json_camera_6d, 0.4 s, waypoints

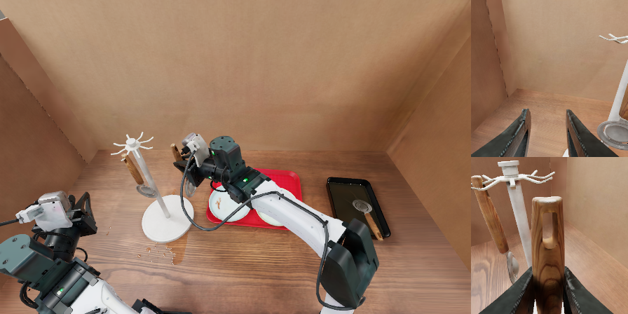R -161 15 616, -87 -18 46, 47 -61 64, 24. L -394 106 524, -22 -68 70, 98 -17 14, 33. Camera 808, -1 -69 -72
{"right": {"position": [-0.161, 0.015, 0.616], "rotation": [-0.168, -0.773, -0.612, 0.465, -0.609, 0.642], "gripper": 0.024}, "left": {"position": [-0.394, 0.106, 0.524], "rotation": [-0.019, -0.715, -0.699, 0.976, -0.165, 0.143], "gripper": 0.033}}

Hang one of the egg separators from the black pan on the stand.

{"right": {"position": [-0.182, 0.006, 0.609], "rotation": [-0.138, -0.736, -0.663, 0.431, -0.647, 0.629], "gripper": 0.020}, "left": {"position": [-0.394, 0.106, 0.524], "rotation": [-0.019, -0.713, -0.701, 0.977, -0.163, 0.139], "gripper": 0.033}}
